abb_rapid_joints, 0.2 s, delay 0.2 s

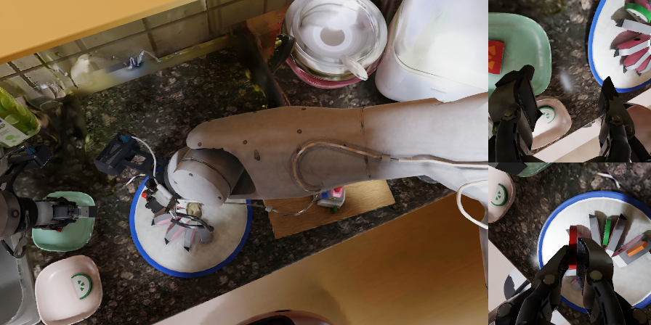R joints 28 -79 -33 -87 45 14 29, 455 93 143, 22 50 -84, 67 -70 -24, 8. L joints -43 -76 92 -82 -76 -33 -32, 483 245 112, 9 -38 -92, -32 -89 33, 62. Camera 238 -5 812, 31 -12 -94, -35 -94 0
T_ROB_R: MoveAbsJ [27.8,-79.5,-33.3,-87.5,45.2,13.7,28.6], vmax, fine, tool0;
T_ROB_R: g_MoveTo 7.6;
T_ROB_L: MoveAbsJ [-43.3,-76.2,92.0,-81.5,-76.1,-33.3,-32.1], vmax, fine, tool0;
T_ROB_L: g_MoveTo 61.7;

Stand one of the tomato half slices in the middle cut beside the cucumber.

T_ROB_R: MoveAbsJ [26.3,-84.8,-34.8,-80.9,35.9,5.4,34.9], vmax, fine, tool0;
T_ROB_R: g_MoveTo 0.0;
T_ROB_L: MoveAbsJ [-39.5,-77.9,91.3,-76.9,-88.8,-18.2,-39.8], vmax, fine, tool0;
T_ROB_L: g_MoveTo 62.2;
